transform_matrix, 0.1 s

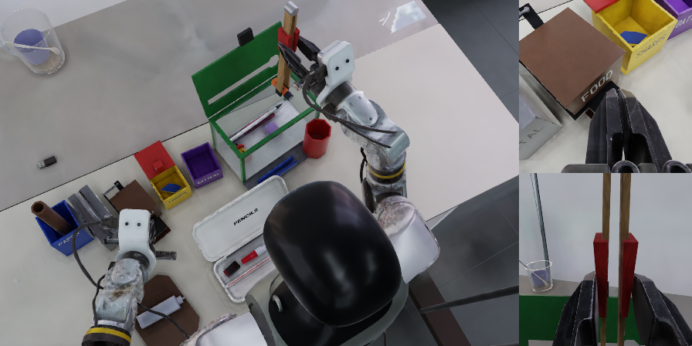R 361 -162 304, 98 19 9, 19 -98 0, 21. L 286 167 64, 66 -42 -62, -53 -85 1, 0. Camera -51 124 968, 34 -19 -92, -49 -87 0
right matrix: -0.087 0.187 0.979 0.361 -0.017 -0.982 0.186 -0.162 0.996 0.000 0.088 0.304; gripper: 0.021
left matrix: 0.526 -0.533 0.663 0.286 -0.325 -0.846 -0.422 0.167 0.786 0.006 -0.618 0.064; gripper: 0.000

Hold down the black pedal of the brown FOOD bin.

right matrix: -0.104 0.237 0.966 0.360 -0.081 -0.970 0.229 -0.127 0.991 -0.054 0.120 0.305; gripper: 0.000
left matrix: 0.527 -0.532 0.663 0.286 -0.324 -0.847 -0.421 0.167 0.786 0.007 -0.619 0.064
